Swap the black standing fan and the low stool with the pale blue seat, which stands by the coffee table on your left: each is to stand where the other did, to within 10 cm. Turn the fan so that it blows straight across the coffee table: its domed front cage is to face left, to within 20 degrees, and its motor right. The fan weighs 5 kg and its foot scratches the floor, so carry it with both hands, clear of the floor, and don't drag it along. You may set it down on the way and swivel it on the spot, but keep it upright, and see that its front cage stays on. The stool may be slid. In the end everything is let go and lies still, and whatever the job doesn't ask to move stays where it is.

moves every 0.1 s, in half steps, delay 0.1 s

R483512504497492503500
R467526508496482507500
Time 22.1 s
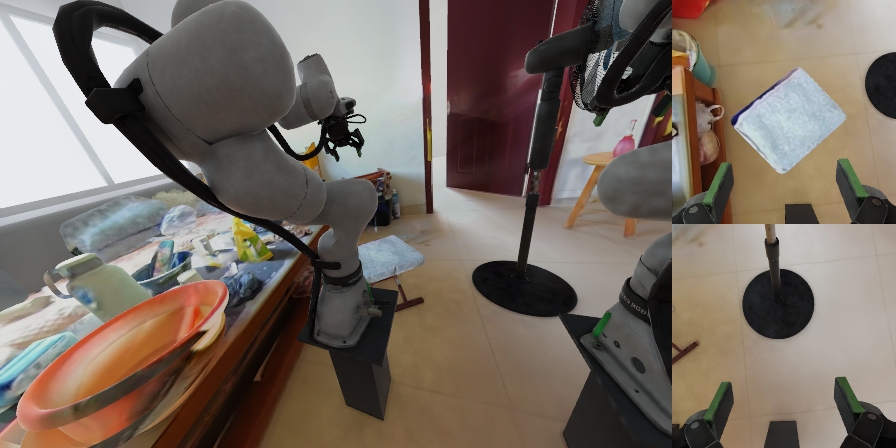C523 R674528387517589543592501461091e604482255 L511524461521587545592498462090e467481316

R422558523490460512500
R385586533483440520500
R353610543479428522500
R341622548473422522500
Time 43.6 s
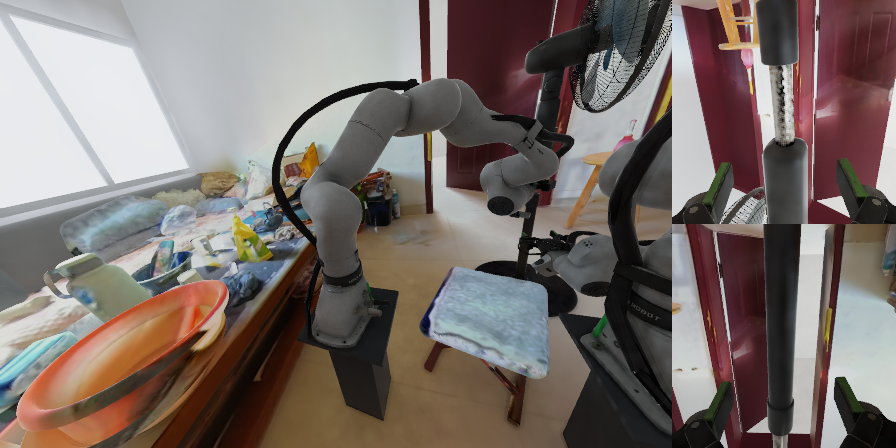C523 R694636449531499595405504531090e702527344 L688578456578504562438500578090e555495396

R493500502498500509500 L507494498
R492500503498500509500 L505496497
R492500503498500509500 L505496497
R492500503498500509500 L505496497
R492500503498500509500 L505494497
R492500503498500509500 L505494497
R493500502498500506500 L505494497
R493498502 L505496497
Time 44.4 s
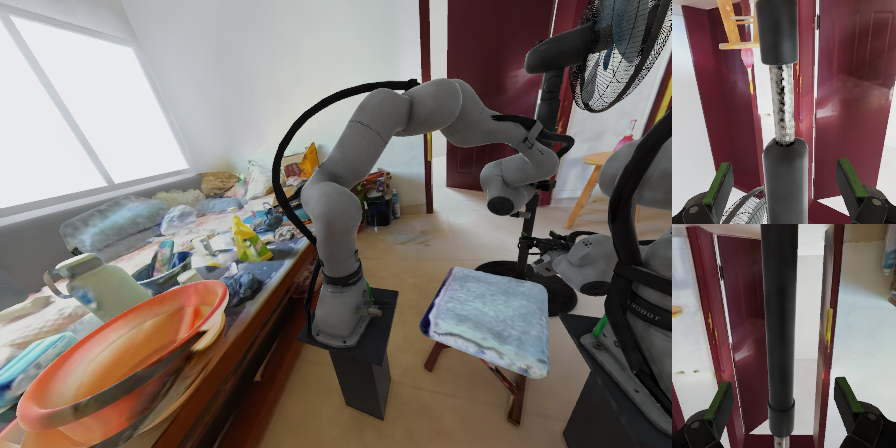C523 R694636449531500595405502531090e702527344 L688578456578504562438500578090e555495396

R494498500 L505496497
R496498499 L504498498
R496498499 L504498498
R496498499
R496498499
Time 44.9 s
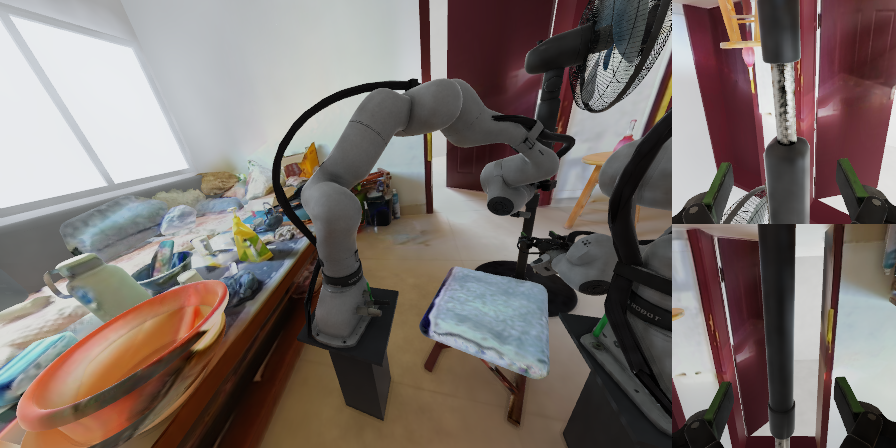C523 R694637449532501595405501532090e702527344 L688578456579503561439499579090e555495395

R496498499
R496496499
R497496500
hold
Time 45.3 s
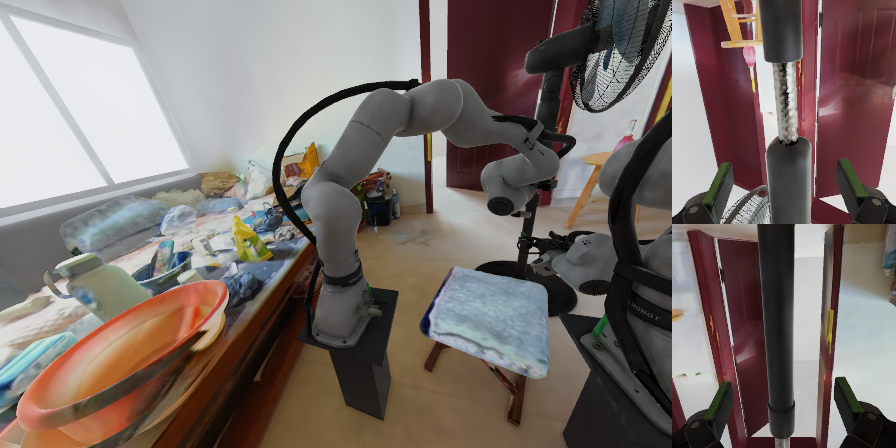C523 R694636449532501595405501532090e702527344 L689577456579503561439499579090e555496395

hold
hold
hold
hold
hold
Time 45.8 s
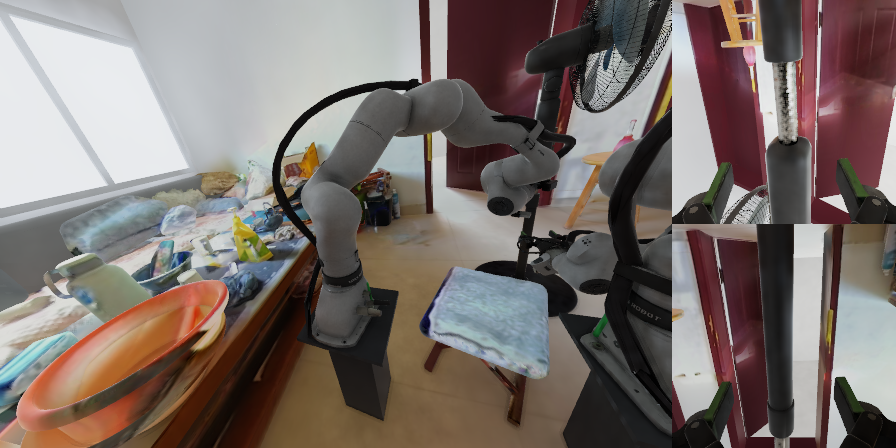C523 R693636449531501595405501531090e702526345 L689577456579503561439499579090e555496395

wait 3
R508506509499500502500 L509500511
R514510520500498503500 L523500522
R524508552 L547502543
R532506583 L568506558
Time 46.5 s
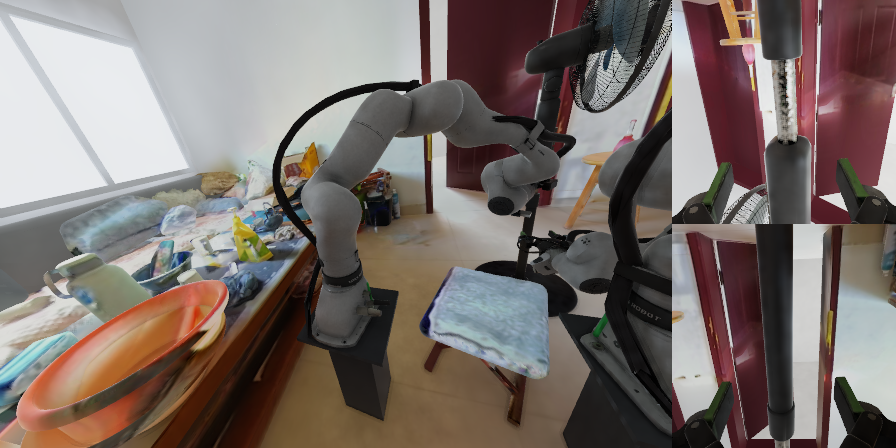C523 R694636450531502595405500531090e701526346 L690577457579501561439499579090e556497396

R532506595 L576512565e537590518
R528506600 L578516566e538602520
R520510578 L564516552
R517514554 L551514533
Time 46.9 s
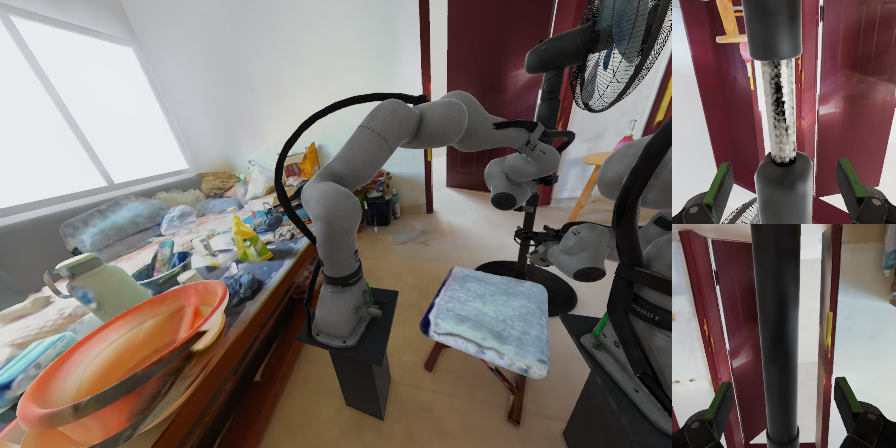C523 R698635462529502596404500529090e699526351 L699576466579501561439499579090e560506398

R514518530502504501460 L535514517496498505460
R513522516502504501460 L523510510496498505460
R510522506502504501460 L515508507498498506460
R509522505502504501470e513536485 L508506506498498506463e506514492
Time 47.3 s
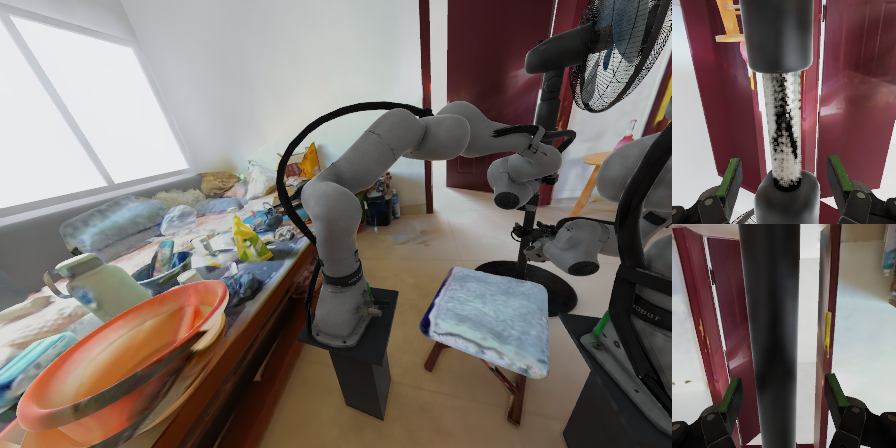C523 R699635467529502596404500529071e697526353 L704577468580500561439501580072e562513399

R507520504502504501480e513534485 L503506505498498506473e506510492
R507516504502504501491 L502506504498498506482
R505514504 L502506501496498505492
R505514504 L502508501493498505500
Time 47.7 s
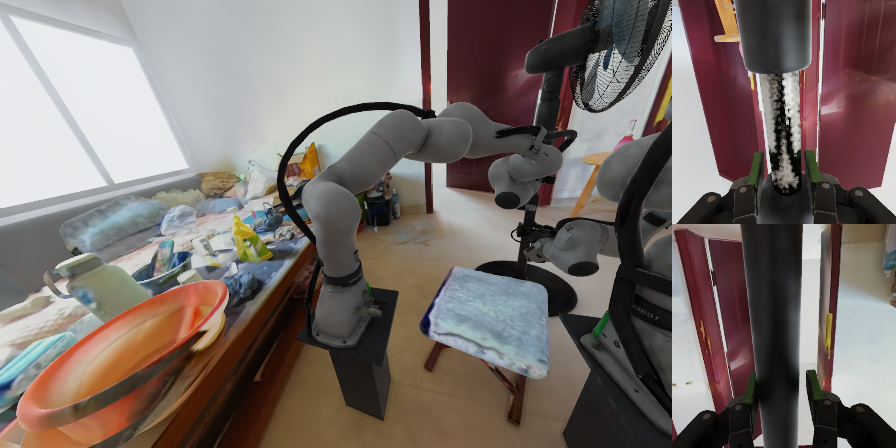C523 R700636467529502596404500529046e697527353 L704577469579500561439499579040e563514398

R505514504 L502508501493498505500
R505514504 L502508501493498505500
R505514504 L502508501496498505500
R505514504 L500508500496498505500
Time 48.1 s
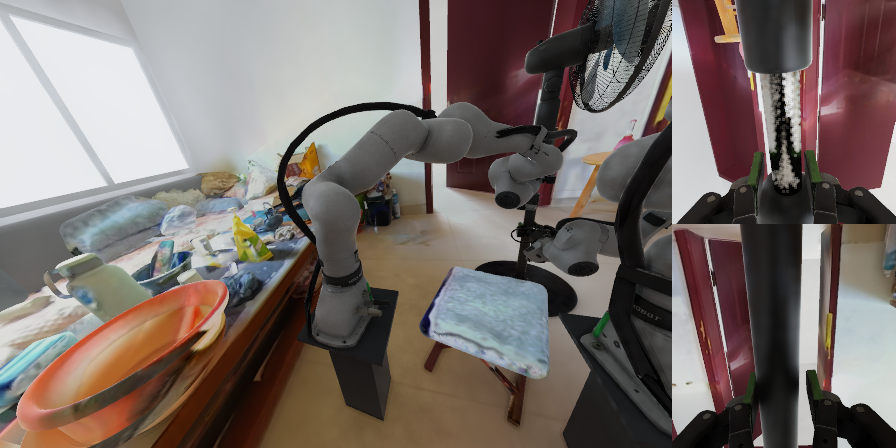C523 R700636467529502596404500529046e697527353 L704577469579500561439499579040e563515398

R504512501 L500508500496498505500
R503510500 L500508500496498505500
R503504497 L500508500496498505500
L500508500496498505500
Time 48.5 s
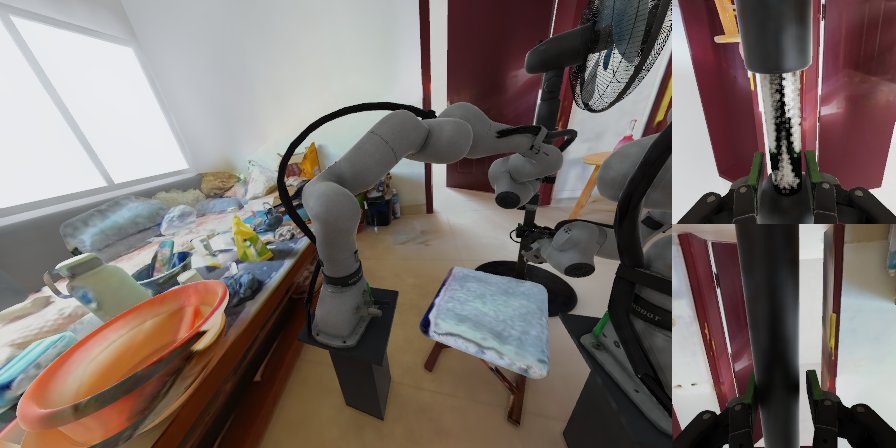C523 R700638468531502595405498531046e698530353 L704577469579500561439499579040e563515398

R501496498 L500506500
R501496498 L500504500
R501496498
R501498498
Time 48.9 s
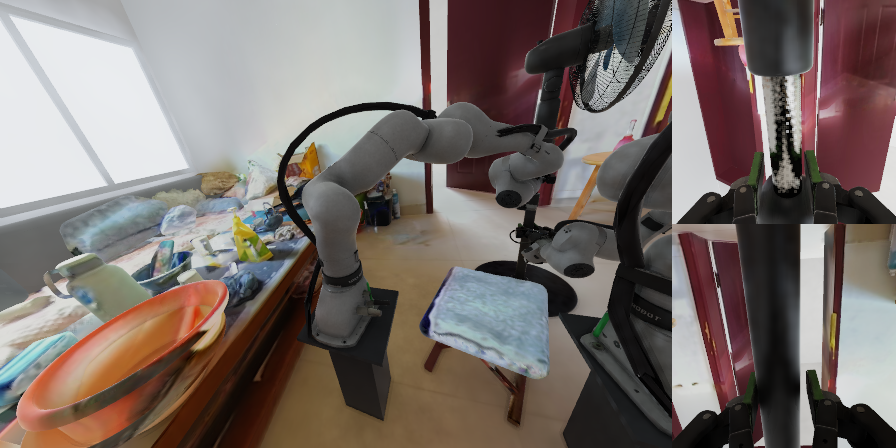C523 R700638468531502595405498531046e698531352 L704578469579502561439500579040e563515398

R500498497
hold
hold
hold
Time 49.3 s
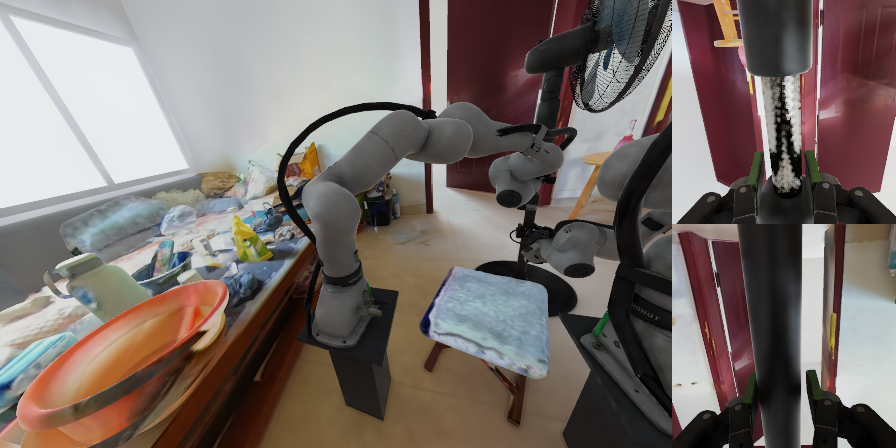C523 R700638468531502595405499531046e698531352 L704578469579502562438499579040e563515398

hold
R505490497501500498460 L502486507500500497500
R510484498503502497460 L502472513502498494500
R513476500504502498460 L503456518504498493500
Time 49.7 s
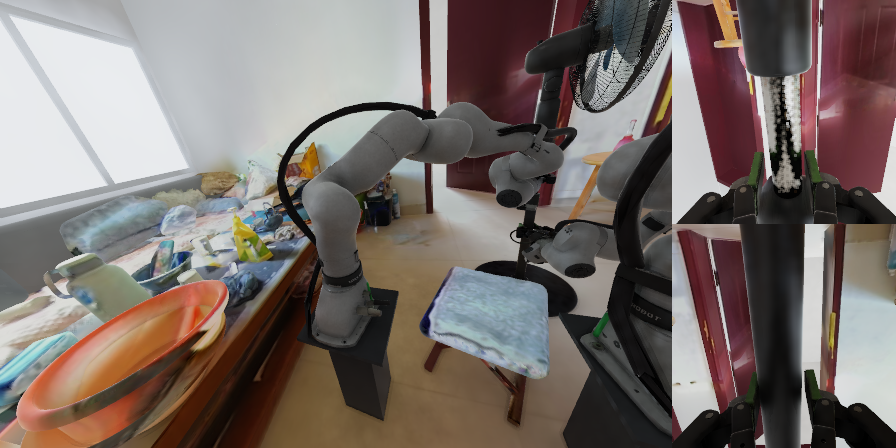C523 R700637468531502595405499531040e699531352 L704577469579502562438499579040e563515398

R513470503505502497463 L502448523505496491500
R516464503508502497463 L500448524505496491460
R517460504508504497462 L499444526506496490460e501492490
R523450504511504493490 L501424533510496488463e500490487
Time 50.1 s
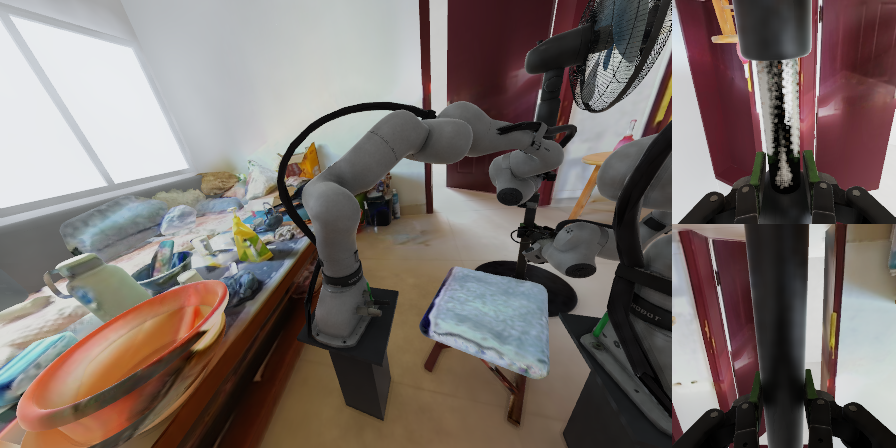C523 R701637468531502595405499531037e699531351 L705575470578501562438500578037e563515398

R530438505514506493490 L503402539511494483463
R536422507516506493490 L505374549515494479463
R543404508518508492490 L506348558518492476490
R543394508518508492490 L506338558518492476490
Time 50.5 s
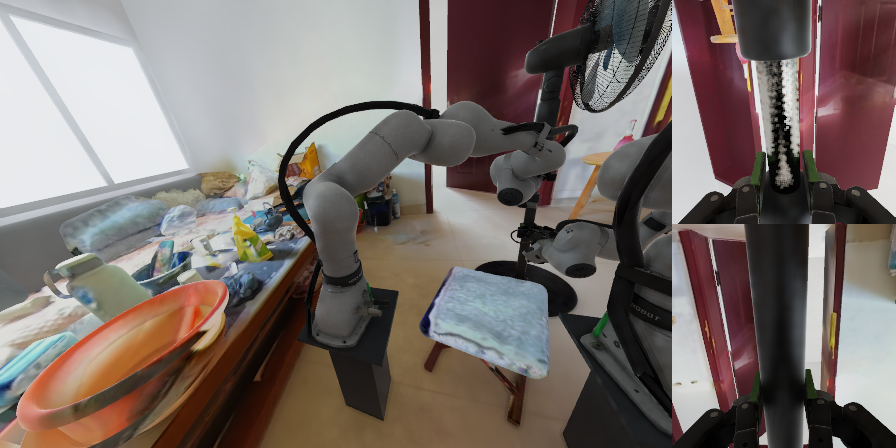C523 R701637468531502595405499531037e699531351 L705575470578501562438500578036e564515396

R543384508518508492490e510452469 L504328556518492476490
R542376507521508491490e510446467 L503320555518492476490
R542370507521508491490 L503312555518492476490
R540362505522508490490 L503304552518492476490
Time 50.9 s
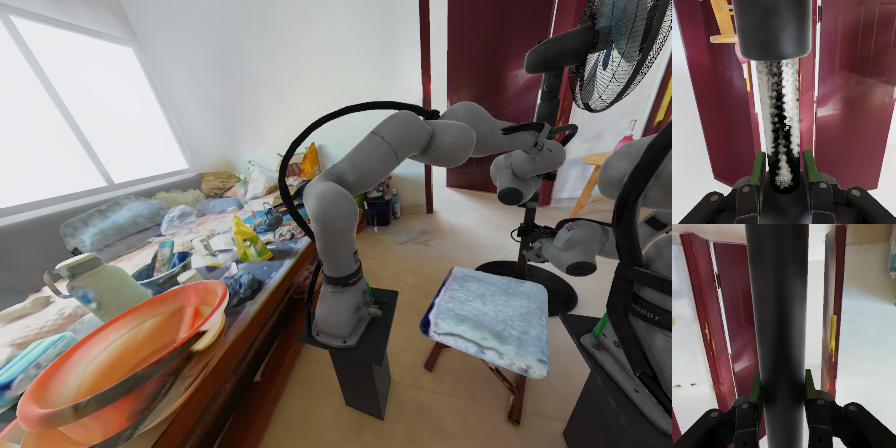C523 R701637468531503595405500531037e700531350 L705575471578501562438500578036e564516396

R540354505523506491490 L501296554519492477490e485446490
R540348508523506491490 L500288552519492477490e483442489
R539342507523506491490 L500282552521494476490
R538336508522504490490 L494276553521492476490
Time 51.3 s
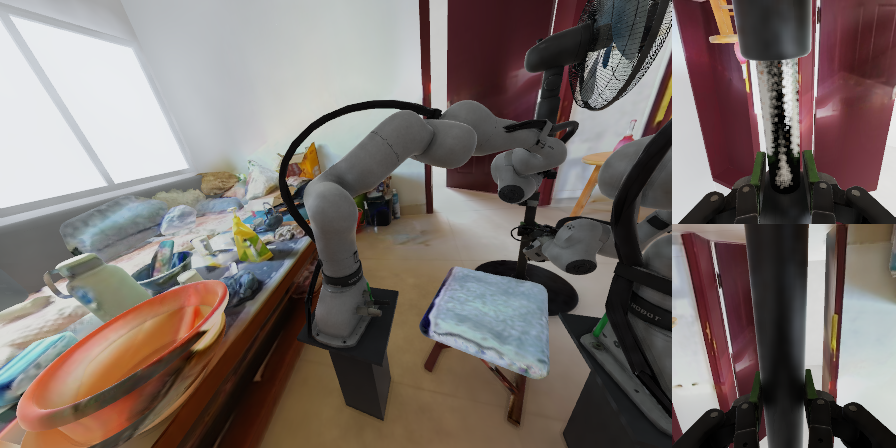C523 R701635468531503595405499531037e700530348 L706573471578502563437500578036e564515395

R531332510522502490490 L484272555519488474490
R515326516522494490490 L467268564519480474490
R497322521522488490490 L449264569519474477490
R474318530521476491490 L421258577519464477490
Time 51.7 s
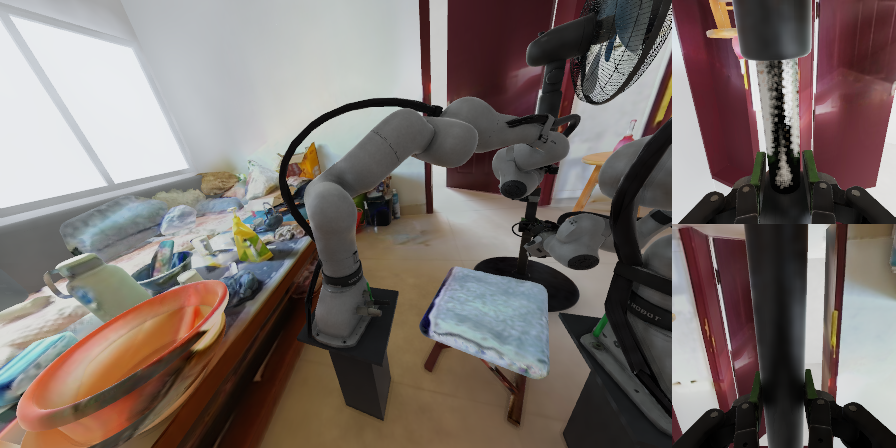C523 R702630469530503595405500530037e701526347 L706569472577501564436500577036e564513394

R455314538522468493490 L397256580521456478490
R433312545524458494490 L370254584523446480490
R418310553525452495490 L349252587524438481490
R405326559525446498490 L332272586526434482490
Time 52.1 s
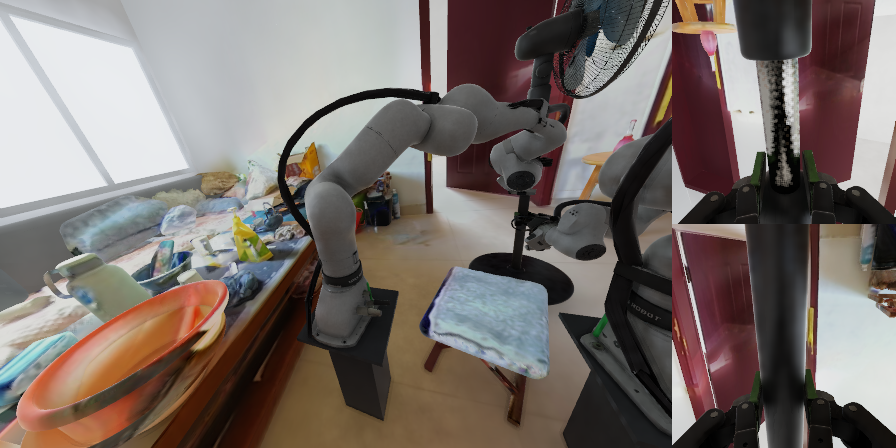C523 R694622473516503599401500516037e699520347 L697561477566502575425501566036e561506392

R397344562524444500490 L321290584526430485490
R392360565523442501490 L315308581527428487490
R392370568521442503490 L312320579528428489490
R396374569522442505490 L314326573526430491490
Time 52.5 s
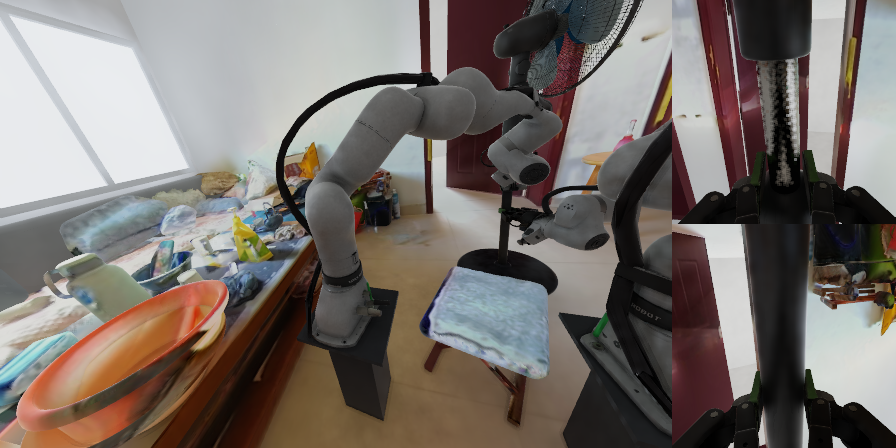C523 R678617479488502599401500488037e696516351 L680556483542502591409501542036e558497388

R402374569523444507490 L317328567528430492490
R414372566523450507490 L332328559529436493490
R426372565523454510490 L342328552529442496490
R444396560522462511490 L364352542528450498490
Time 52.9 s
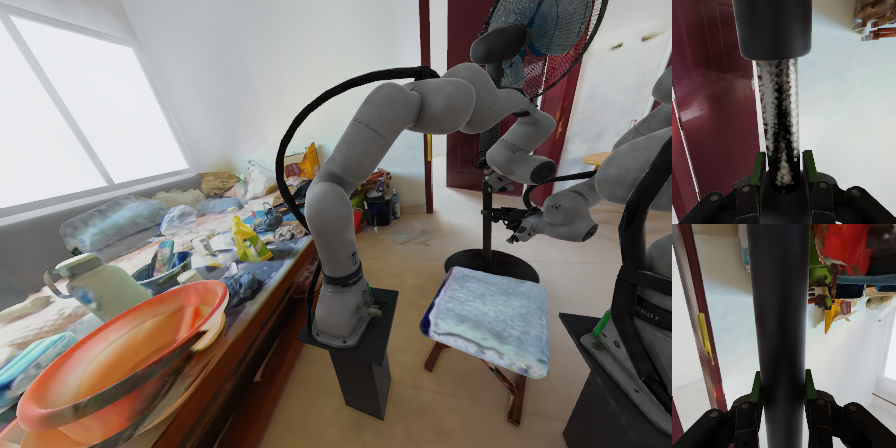C523 R660617484461503592408500461037e691517359 L661556490515502599401501515036e557494386

R458420556522468514490 L379378536530456499490
R478440550522478514490 L404398529528464501490
R496454544523486517490 L424412524530472502490
R515452541523494517490 L445410521530480502490
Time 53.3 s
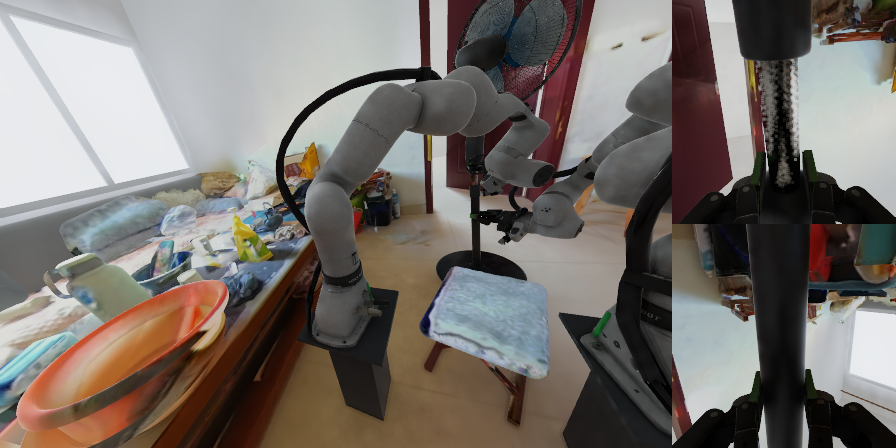C523 R649622487446505584416501446037e687521365 L649561493499502600400501499036e557495386

R527444542524498518490 L458402519530484502490
R536430544525500516490 L463386521531484500490
R541416548525502516490 L468374522531484500490
R544408550527502515490 L468364525533484499490
